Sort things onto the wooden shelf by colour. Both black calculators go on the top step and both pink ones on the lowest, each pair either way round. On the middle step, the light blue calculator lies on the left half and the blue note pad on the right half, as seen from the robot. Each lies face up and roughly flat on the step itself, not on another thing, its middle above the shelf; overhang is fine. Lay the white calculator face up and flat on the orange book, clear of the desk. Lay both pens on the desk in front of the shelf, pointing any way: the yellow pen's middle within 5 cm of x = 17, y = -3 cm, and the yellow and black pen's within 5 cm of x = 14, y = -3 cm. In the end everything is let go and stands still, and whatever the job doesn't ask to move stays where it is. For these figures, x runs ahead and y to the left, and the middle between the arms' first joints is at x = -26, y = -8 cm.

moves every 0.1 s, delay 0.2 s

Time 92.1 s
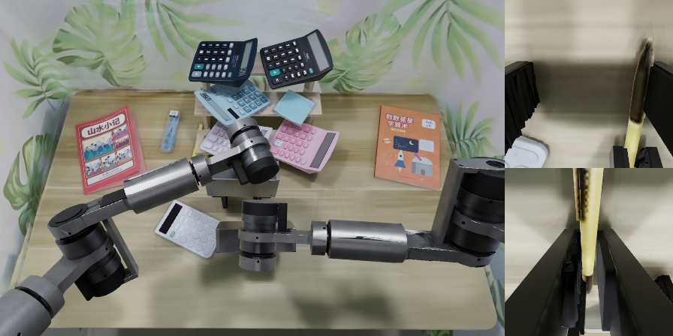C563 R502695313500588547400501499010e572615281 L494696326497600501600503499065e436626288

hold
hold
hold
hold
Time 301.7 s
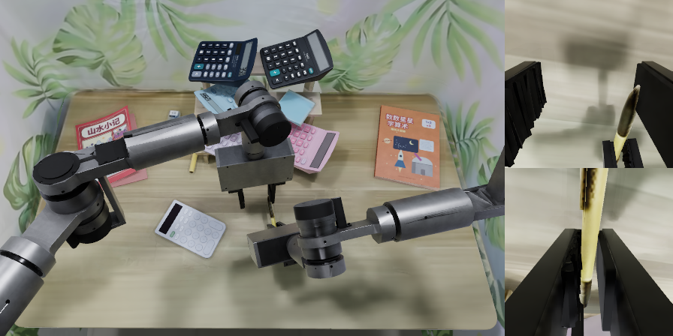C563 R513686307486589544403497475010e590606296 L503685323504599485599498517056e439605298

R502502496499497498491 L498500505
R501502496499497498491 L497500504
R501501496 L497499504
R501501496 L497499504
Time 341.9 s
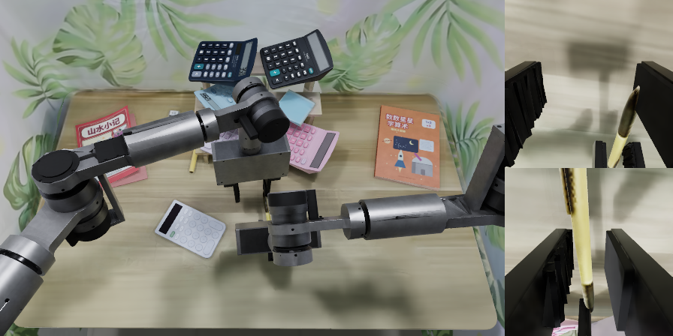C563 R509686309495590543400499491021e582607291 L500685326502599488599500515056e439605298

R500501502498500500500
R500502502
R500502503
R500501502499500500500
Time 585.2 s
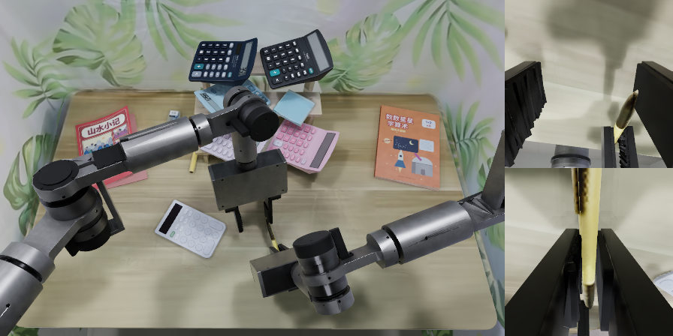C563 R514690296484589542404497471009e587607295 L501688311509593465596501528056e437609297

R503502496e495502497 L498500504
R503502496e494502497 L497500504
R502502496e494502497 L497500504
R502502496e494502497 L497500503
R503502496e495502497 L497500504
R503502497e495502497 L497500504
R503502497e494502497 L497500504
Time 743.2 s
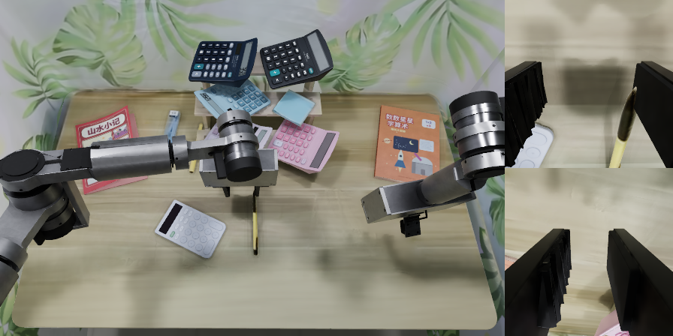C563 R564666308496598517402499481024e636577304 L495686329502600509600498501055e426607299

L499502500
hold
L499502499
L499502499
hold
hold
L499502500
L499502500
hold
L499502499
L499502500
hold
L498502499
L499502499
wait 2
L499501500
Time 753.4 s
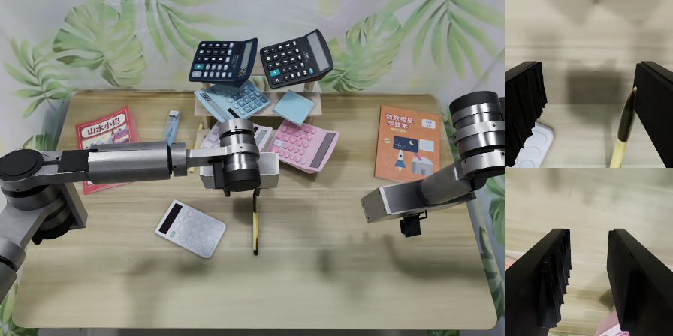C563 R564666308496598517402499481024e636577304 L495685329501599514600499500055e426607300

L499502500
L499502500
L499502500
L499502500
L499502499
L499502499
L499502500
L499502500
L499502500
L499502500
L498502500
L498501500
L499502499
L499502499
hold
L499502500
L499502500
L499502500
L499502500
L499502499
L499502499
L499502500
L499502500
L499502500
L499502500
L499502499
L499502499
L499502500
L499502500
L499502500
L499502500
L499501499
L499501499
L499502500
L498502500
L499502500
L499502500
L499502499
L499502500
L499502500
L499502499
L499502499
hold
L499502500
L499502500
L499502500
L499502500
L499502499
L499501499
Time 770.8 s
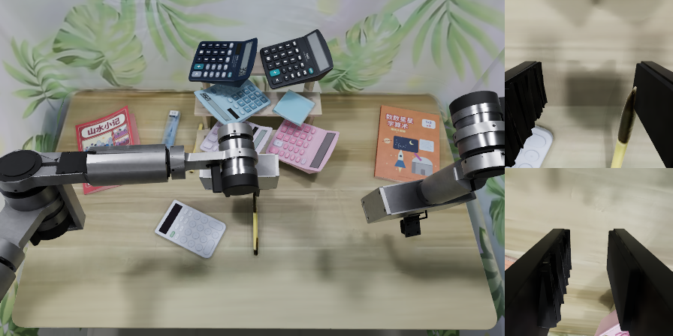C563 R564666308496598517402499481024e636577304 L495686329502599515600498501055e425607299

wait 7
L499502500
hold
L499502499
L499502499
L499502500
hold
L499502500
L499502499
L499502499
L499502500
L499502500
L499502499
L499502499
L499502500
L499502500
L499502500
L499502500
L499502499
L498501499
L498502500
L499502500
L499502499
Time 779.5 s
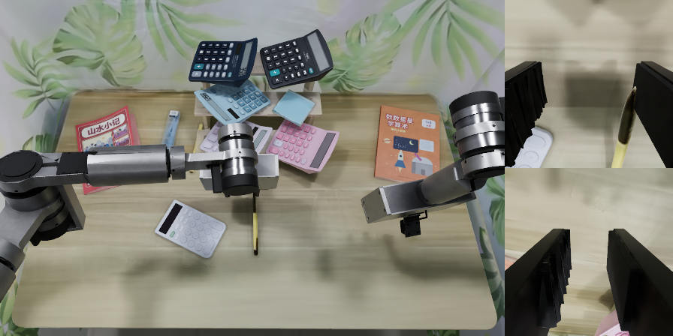C563 R564666308496598517402499481024e636577304 L495686329502599515600498501055e425607299

hold
L499502500
L499502500
L499502499
L499502500
L499502500
L499502499
L499502499
L499502500
L499502500
L499502499
L499502499
L499502500
L499502500
L499502499
L499502499
L499502500
L498502500
L498502500
L499502500
hold
L499502499
L499502499
L499502500
L499502500
L499502499
L499501499
hold
L499502500
L499502500
L499502499
L499502499
L499502500
L499502500
L499502499
L499502499
L499502500
L498502500
L499502499
L499502499
L499502500
L499502500
L499502499
L499502500
L499502500
L499502499
L499502499
L499502500
L499502500
L499502499
L498502499
L499502500
L499502500
L499502499
L499502499
L499502500
L499502500
L499502500
L499502499
L498502499
L499502500
L499502500
L499502499
L499502499
L499502500
L499502500
L499502499
L499502499
L498502500
L499502500
hold
L498502499
L498501499
L499502500
L499502500
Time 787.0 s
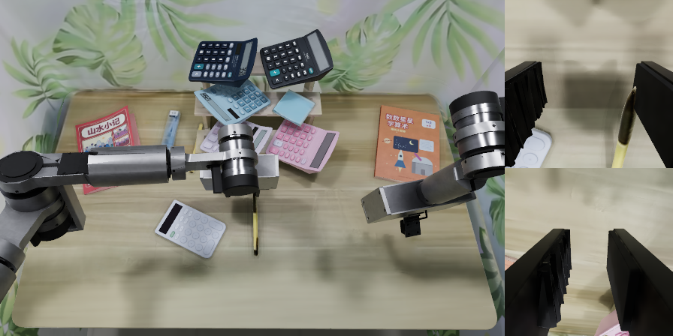C563 R564666308496598517402499481024e636577304 L495686329502599515600498501055e425608299

hold
L499502500
L499502499
L499502499
L499502500
L499502500
L499502499
L499502499
L499502500
L499502500
L499502500
L499502500
L499502499
L499502499
L499502500
L499502500
L499502499
L499502499
hold
L498502500
L499502500
hold
L498502499
L499501499
L499502500
L499502500
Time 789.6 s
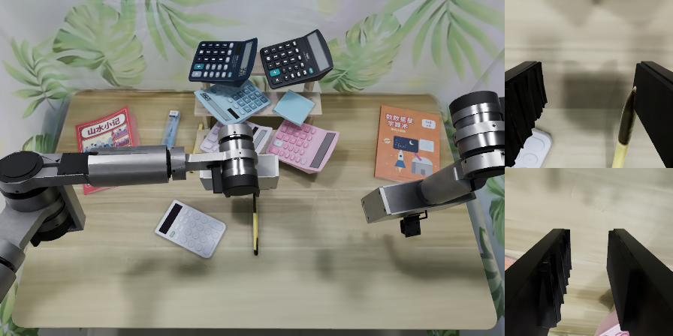C563 R564666308496598517402499481024e636577304 L495687329502599515600498501055e425608299

L499502499
L499502499
L499502500
L499502500
L499502499
L499502499
L499502500
L499502500
L499502500
L499502499
L499502499
L499502500
L498502500
L499502499
hold
L499502500
L498502500
L499502499
hold
L499502500
L498502500
L499502499
L499502499
L498502500
L499502500
hold
L499502499
L499502499
hold
L499502500
L499502500
L499502499
L499502499
L499501500
L498502500
L499502500
L499502499
L499502499
hold
L499502500
L498502500
L498502499
L499502499
L499502500
L499502500
L499502499
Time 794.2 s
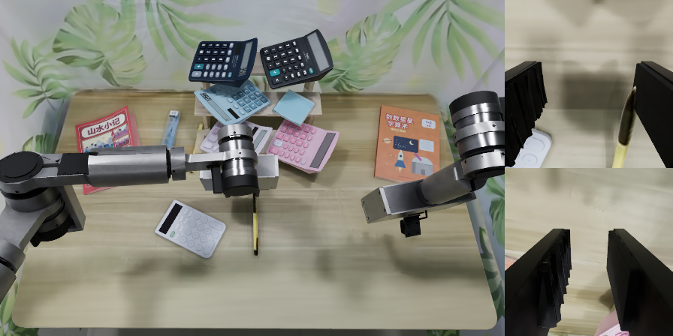C563 R564666308496598517402499481024e636577304 L495687329502599515600498501055e425608299

L499502499
L499502500
L499502500
L499502500
L499502499
L499502499
L499502500
L499502500
L499502499
L499502499
L499502500
L499502500
L499502500
L499502499
L498502499
L499502500
L499502500
L499502499
L499502499
L498502500
L499502500
hold
L499502499
L499502499
L499502500
L499502500
L498502499
L498502499
hold
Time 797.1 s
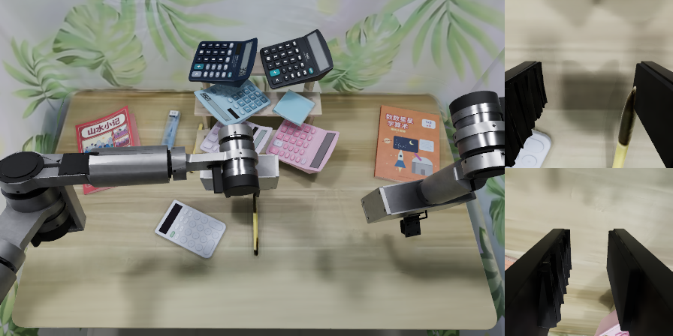C563 R564666308496598517402499481024e636577304 L495687329502599515600498501055e425608299

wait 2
L499502500
hold
L499502499
L499502499
L499502500
L499502500
L499502499
L499502499
L499502500
L499502500
L499502500
L499502499
L498502499
L498502500
hold
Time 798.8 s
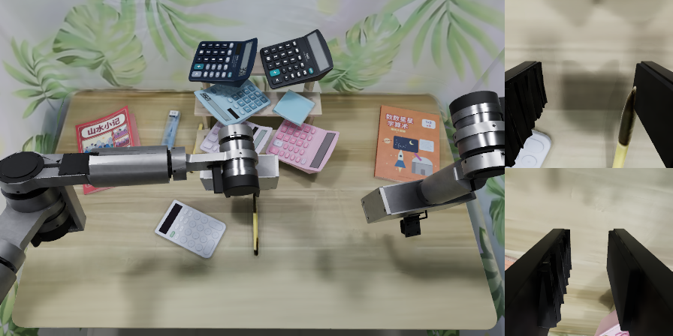C563 R564666308496598517402499481024e636577304 L495687329502599515600498501055e425608299

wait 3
L499502499
hold
L499502500
hold
L499502499
L499502499
L499502500
hold
L499502499
L499502499
L499501499502500500500
L499499499
L498499499502500501500
hold
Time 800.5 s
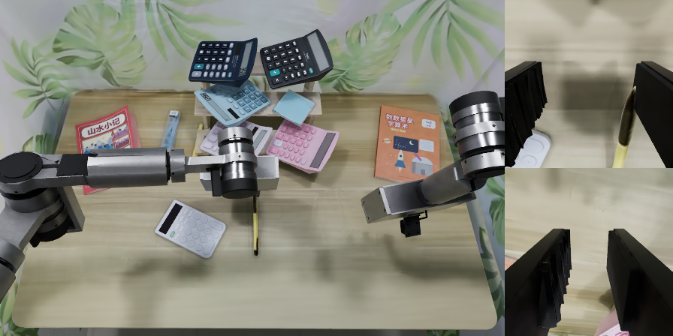C563 R564666308496598517402499481024e636577304 L495687329502599517600498501055e425608299

L499500499502500500500
L499499499503500500500
L499500499
L499500499502500501500
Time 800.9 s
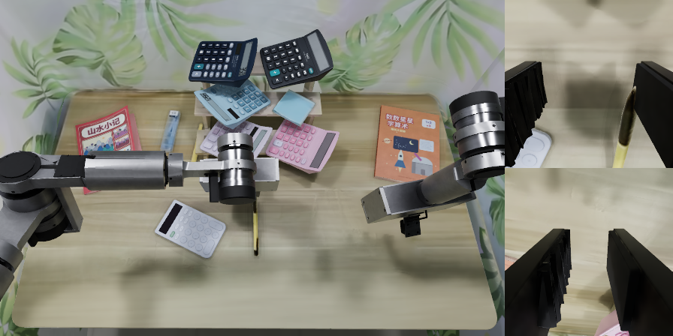C563 R564666308496598517402499481024e636577304 L495686329502598520600498501055e424608299

L499499499
L499499499502500500500
L498501499
L498502499
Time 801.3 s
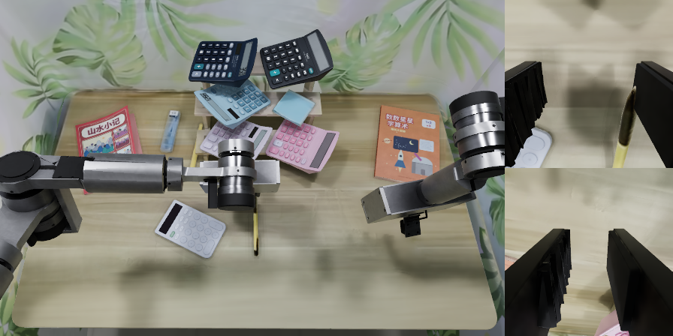C563 R564666308496598517402499481024e636577304 L495685329502597523600498501055e424608299

L499502500
L499502500
L499502499
L499502499
L498502500
L498502500
L499502500
L499502499
L499502499
L499502500
L499502500
L499502499
L498502500
L498502500
hold
L499502499
hold
L499502500
L499502500
L499502500
L499502499
L499502499
L499502500
L498502500
L499501499
L499502499
L499502500
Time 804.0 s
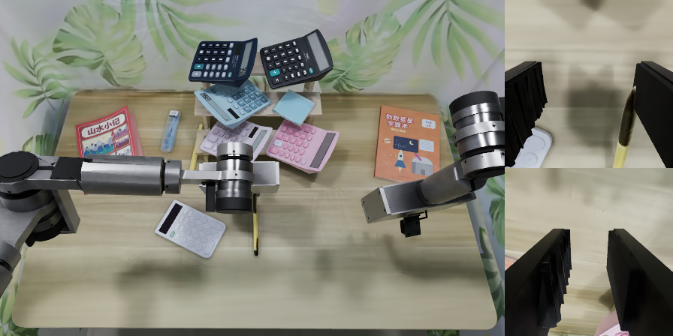C563 R564666308496598517402499481024e636577304 L495684329502597524600498501055e423608299

hold
L499502500
L498502500
L499502499
L499502499
L499502500
L499502500
L499502500
L499502499
L499501499
L499502500
L499502500
L499502500
L499502499
L499502499
L499502500
L499502500
L499502499
L498502499
L499502500
L499502500
L499502499
L499502500
L499501500
L499501499
L499502499
L499502500
L499502500
L499502499
L498502500
L499502500
L499502499
L499502500
L499502500
L499502499
L499502499
L499502500
L499502500
L498502499
L499502499
L499502500
L499502500
L499502499
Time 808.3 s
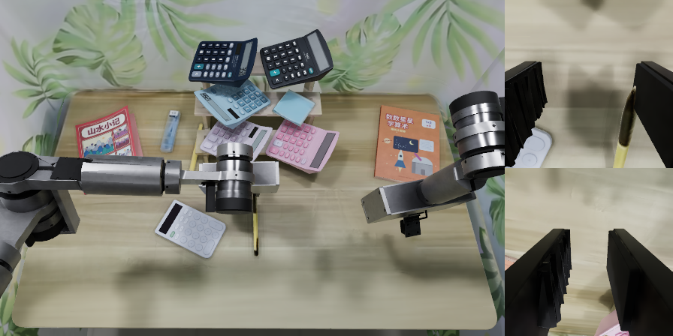C563 R564666308496598517402499481024e636577304 L495685329502597524600498501055e423608299

L499501499
L499502500
L499502500
L499502499
L499502500
L499502500
L499502499
L499502499
L499502500
L499502500
L499502499
L498502500
L499502500
hold
L499502499
L498502499
L498502500
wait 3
L499502499
hold
L499502500
L499502500
L499502500
L499502499
L499501499
hold
L498502500
L499502500
L499502500
L499502500
L499502499
L499502499
L499502500
L499502500
L499502499
L499502499
L499502500
L499502500
L498502499
L498502499
L499502500
L499502500
L499502499
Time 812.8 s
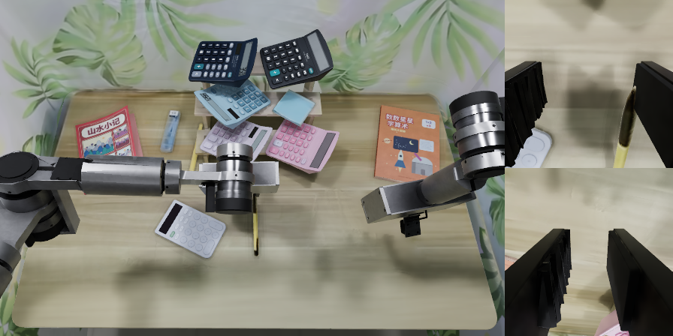C563 R564666308496598517402499481024e636577304 L495685329502597524600498501055e423608299

L499502499
L499502500
L499502500
L499502500
L499502499
L499502499
L499502500
L499502500
L499502499
L498502500
L499502500
L499502499
L499502499
L499502500
L499502500
L499502499
L499501499
L498501500
L499502500
L499502500
L499502499
L499502499
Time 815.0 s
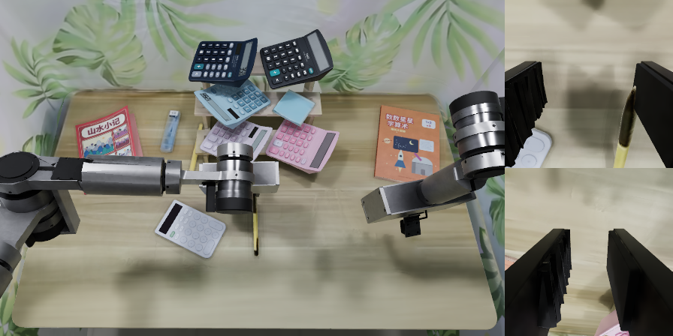C563 R564666308496598517402499481024e636577304 L495685329502597524600498501055e424608299

L499502500
L499502500
L499502499
L499502499
L499502500
L499502500
L499502499
L499502499
L499502500
L499502500
L499502499
L499502499
L499502500
L499502500
L499502499
L499502499
L499502500
L499502500
L498502499
L498502499
hold
L499502500
hold
L499502500
L499502499
L499502499
hold
L499502500
L499502500
L499502499
L499501499
L499502499
L499502500
L499502500
L499502499
L499502499
L499502500
L499502500
L499502499
L499502499
L499502500
L498502500
L499502499
L499502499
L499502500
L499502499
L499502499
L499502500
L499502500
L499502499
L499502499
L498502500
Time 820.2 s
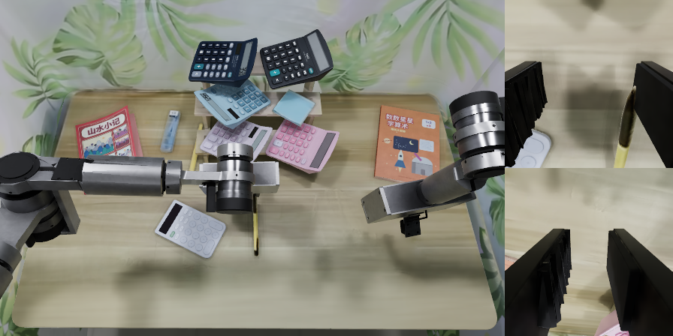C563 R564666308496598517402499481024e636577304 L495685329502597524600498501055e424608299

L498502500
L499502499
hold
L499502500
L499502500
L499502499
L499502499
L499502500
L499502500
L499502499
L499502499
L499502500
L499502500
L498502499
L499501499
L499502499
L499502500
L499502500
L499502499
L499502499
L498502500
L499502500
L499502499
L499502499
L499502500
L499502500
L499502499
L499502499
L499502500
L499502500
L499502499
L499502499
L498502500
L498502500
L499502499
L499502499
L499502499
L499502499
L499502500
L499502500
L499502499
L499502499
L499502500
L499502500
L499502499
L499502499
L499502500
L499502500
L498502499
L499502499
L499502500
L499502500
L499502499
L499502499
L499502500
L499502500
L499502499
L499502499
L499502500
L499502499
L498502499
L498502500
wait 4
L499502499
L499502499
L499502500
hold
L499502499
L499502499
L499502500
L499502499
L499502499
L499502500
L499502499
L499502499
L498502500
L499502500
L499502499
L499502499
L499502500
L499502500
L499502499
L498502499
L499502500
L499502499
L499502499
hold
L499502499
L499502499
L499502500
L499502500
L499502499
L498502499
L499502499
hold
L499502500
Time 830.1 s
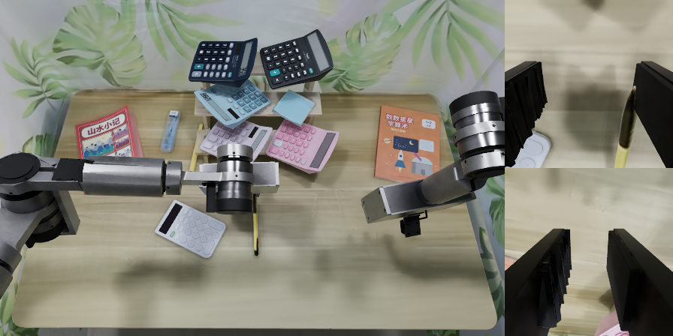C563 R564666308496598517402499481024e636577304 L495686329502597524600498502055e424608299

L499502500
L499502499
L499502499
L499501500
L499502500
L499502499
L498502499
L499502499
L499502500
L499502500
L499502499
L499502499
L499502499
L499502500
L499502500
L499502499
L499502499
L499502500
L499502499
L498502499
L499502500
L499502499
L499502499
L499502500
L499502500
L499502499
L498502499
L499502499
L499502500
L499502500
L499502499
L499502499
L499502500
L499502500
L499502499
L499502499
L499502499
L498502500
L499502500
L499502499
L499502499
L499502499
L498502500
L499502500
L499502499
L499502499
L499502499
L499502500
L499502500
L499502499
L499502499
L498502500
L499502500
L499502499
L499502499
L499502499
L499502500
L499502500
L499502499
L499502499
L499502499
L498502499
L498502500
L499502499
L499502499
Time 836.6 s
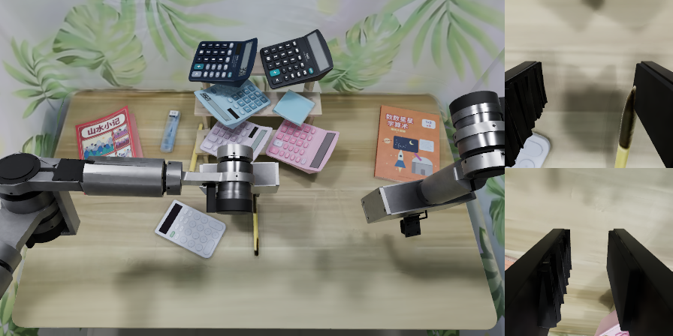C563 R564666308496598517402499481024e636577304 L495686329502597524600498502055e424609299

L499502500
L499502499
L499502499
L499502500
L499502500
L499502499
L499502499
L499502499
L499502500
L499502500
L499502499
L499502499
L499502500
L499502499
L499502499
L499502500
L498502499
L499502499
L499502500
L499502500
L499502499
L498502499
L499502499
hold
L499502500
L499502500
L499502499
L499502499
L498502500
L499502499
L499502499
L498502500
L499502500
L499502499
L499502499
L499502500
L499502499
L499502499
L499502500
L499502499
L499502499
L498502500
L498502500
L499502499
L499502499
hold
L499502499
L499502499
L499502500
L499502500
L499502499
L499502499
L499502499
L499502499
L499502500
L499502500
L499502499
L499502499
L499502500
L499502499
L499502499
L499502500
L499502499
L499502499
L499502500
L498502499
L499502499
L499502500
L499502499
L499502499
L498502500
L499502500
L499502499
L499502499
L499502500
L498502499
L499502499
L499502500
L499502500
L499502499
L499502499
L499502499
L499502499
L499502500
L499502499
L498502499
L499502500
L499502500
L499502499
L499502499
L499502500
L499502499
L498502499
L499502500
L499502500
L499502499
L499502499
L498502500
L499502499
L499502499
L499502500
L499502500
L499502499
L499502499
L499502500
L499502500
L498502499
L499502499
L499502500
L499502500
L499502499
L499502499
L499502499
L499502499
L499502500
L499502500500495501500
L501502499500489501500
L502502499500488500500
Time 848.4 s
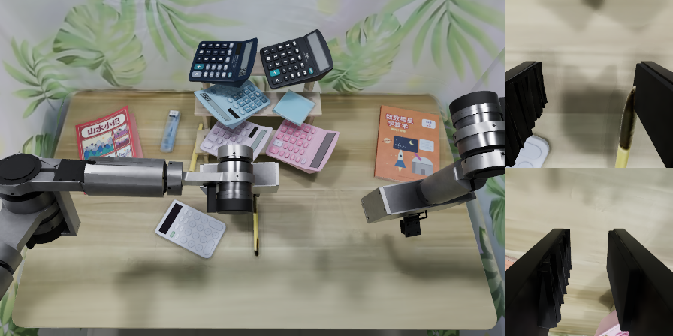C563 R564666308496598517402499481024e636577304 L495687329501597524600498502055e424609299

L502501500500487499500
L502501500500488499500
L501501499500490500500
L501501499500492500500
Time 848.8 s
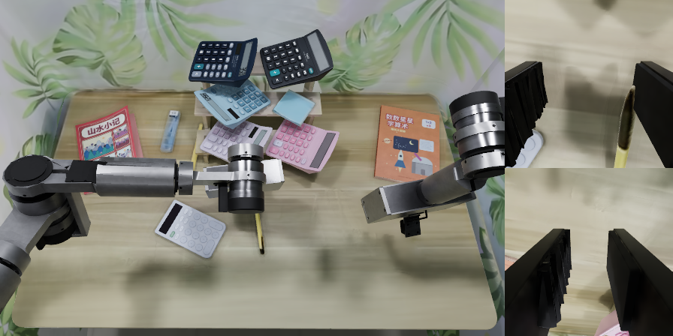C563 R564666308496598517402499481024e636577304 L495687329496597523599500515055e428609298

L501501500500494499500
L500509498500494500500e503507497
L500502499500501500500
L499510496500503500500e498507497
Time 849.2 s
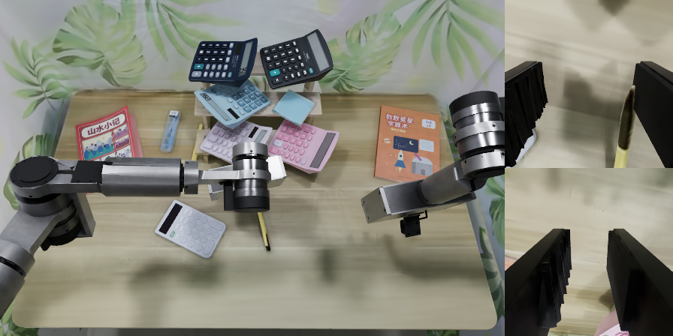C563 R564666308496598517402499481024e636577304 L495686329495597523597500523055e429609298

L498505499500506500500
L497503499499508501500
L497502499500510501500
L497502499500513501500
